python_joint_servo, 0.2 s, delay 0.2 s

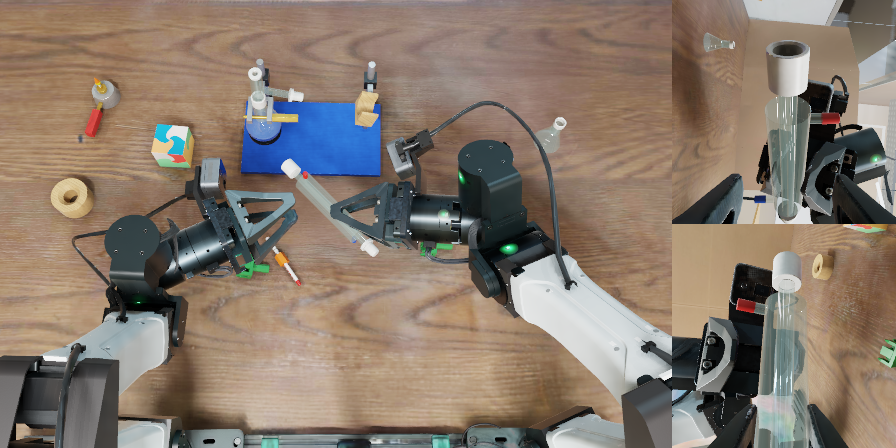R joints 23 85 40 19 -56 58, 283 19 211, 15 96 -25, 13 -27 -95, 24. L joints -4 84 17 65 61 -93, 290 87 206, 43 -90 -2, 9 2 100, 44. Camera 31 33 906, 32 -1 -95, -1 -100 1
right.servo_j([0.404, 1.475, 0.697, 0.328, -0.975, 1.020])
right.gripper.move(0.024)
left.servo_j([-0.068, 1.464, 0.297, 1.131, 1.072, -1.621])
left.gripper.move(0.044)

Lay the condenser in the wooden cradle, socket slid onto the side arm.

right.servo_j([0.404, 1.475, 0.698, 0.330, -0.975, 1.020])
right.gripper.move(0.000)
left.servo_j([-0.077, 1.464, 0.303, 1.130, 1.057, -1.626])
